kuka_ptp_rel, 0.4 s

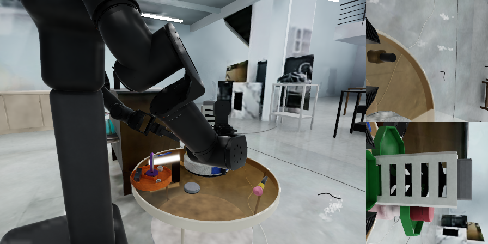R joints -21 -28 52 -47 -36 -40 47, 436 -85 173, 38 91 -15, 92 -38 0, 77. L joints -4 37 -60 -87 45 -15 40, 403 166 87, 87 -6 -49, -4 -100 4, 56. Camera -2 -698 377, 44 87 -21, 89 -45 1

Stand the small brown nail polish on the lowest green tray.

R: GRIP(62.5)
L: PTP_REL {A1 -1.71, A2 -3.89, A3 1.07, A4 2.36, A5 2.28, A6 3.70, A7 4.23}
L: GRIP(55.6)
